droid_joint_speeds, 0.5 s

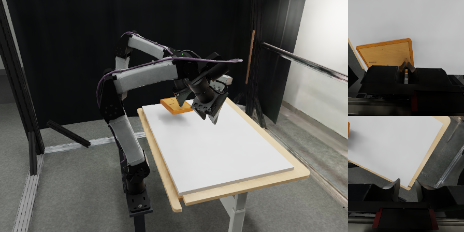R joints -3 74 85 -67 -17 -25, 285 -289 259, 54 27 -79, 46 -89 1, 45. L joints -34 101 83 -54 -11 -31, 312 114 118, 35 -1 -94, -3 -100 0, 6. Camera -74 -1043 731, 25 83 -49, 96 -29 0

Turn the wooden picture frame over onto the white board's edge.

[0.16, -0.14, -0.42, 0.49, -0.29, -0.36, 0.49, 0.06, -0.02, 0.18, -0.13, 0.26, 0.67, 1.00]
